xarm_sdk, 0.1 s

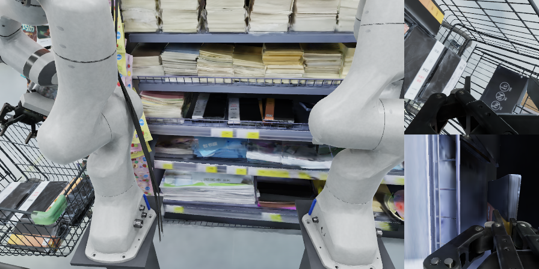R 496 -369 70, 93 18 -33, 34 -2 94, 10. L 153 684 181, -42 58 -70, -40 57 72, 69. Camera -525 -3 700, 80 9 -59, 8 -100 -5
right.set_servo_cartesian([495.8, -369.0, 70.3, 109.4, -4.7, 99.6])
right.set_gripper_position(97)
left.set_servo_cartesian([153.4, 684.5, 181.5, 134.2, -0.3, -144.6])
left.set_gripper_position(673)

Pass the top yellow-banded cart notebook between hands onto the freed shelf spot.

right.set_servo_cartesian([496.7, -368.8, 67.4, 109.4, -4.8, 99.4])
right.set_gripper_position(0)
